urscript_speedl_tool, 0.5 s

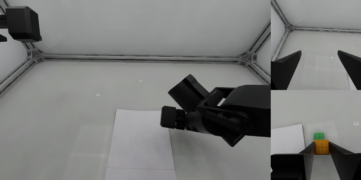R 177 371 209, 10 87 48, 98 -1 -18, 26. L -298 130 312, -4 65 76, 100 0 6, 86. Camera 439, 0 72 70, 100 -1 0

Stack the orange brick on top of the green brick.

speedl(in_tool([0.026, -0.002, 0.021, 0.00, 0.00, 0.00]), a=5) # right
rq_move(214) # right
speedl(in_tool([0.000, 0.000, 0.000, 0.00, 0.00, 0.00]), a=5) # left
rq_move(0) # left
